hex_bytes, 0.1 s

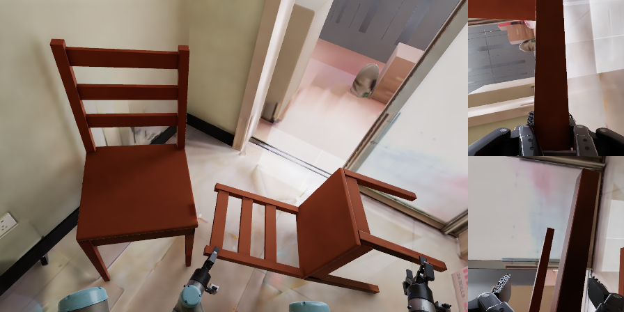R 868 959 412, 41 16 90, -2 99 -17, 87. L 118 1258 534, 41 9 91, -20 98 -1, 37. Camera 1447, 12 74 67, 99 -16 0

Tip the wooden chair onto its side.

8008008008008008000008048457FA8057FC7ECFFF
